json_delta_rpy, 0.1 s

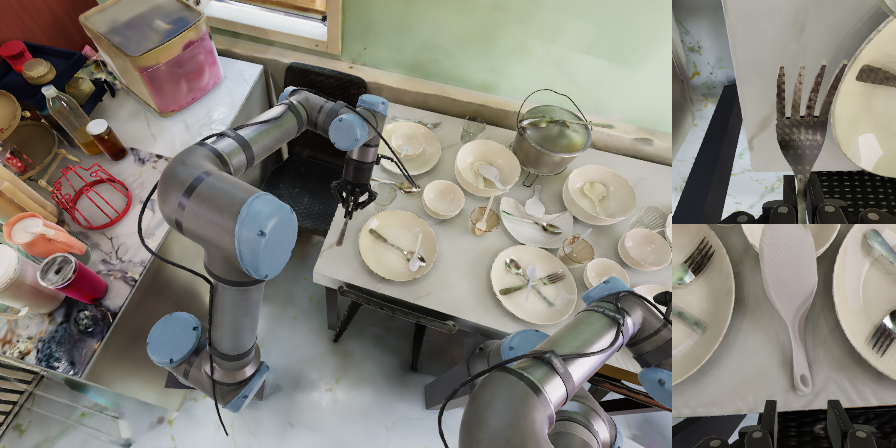R 63 -644 134, 25 -9 -96, -32 -95 0, 37. L 378 16 127, -47 13 -88, -27 -96 0, 10. Camera -177 30 1049, 49 2 -87, 5 -100 0

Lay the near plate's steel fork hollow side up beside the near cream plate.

{"right": {"grip": 0.41}, "left": {"position": {"x": 0.1, "y": -0.1, "z": -4.3}, "grip": 0.00}}
